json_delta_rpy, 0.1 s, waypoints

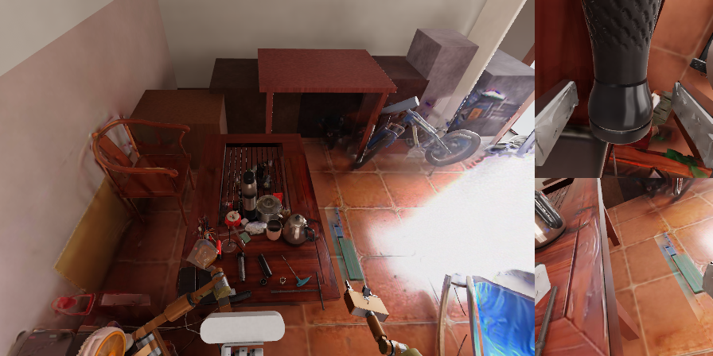R 429 -470 102, 92 0 -39, -14 -94 -31, 84. L 412 120 21, -1 -1 -100, -96 -28 1, 52. Camera -40 -24 1272, 70 -5 -71, -4 -100 3

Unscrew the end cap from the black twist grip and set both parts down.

{"right": {"position": {"x": 1.8, "y": -1.4, "z": -0.1}, "rotation": {"roll": -0.1, "pitch": 0.0, "yaw": -0.1}}, "left": {"position": {"x": 0.1, "y": 0.0, "z": -2.6}, "rotation": {"roll": 0.2, "pitch": -0.6, "yaw": -0.7}, "grip": 0.60}}
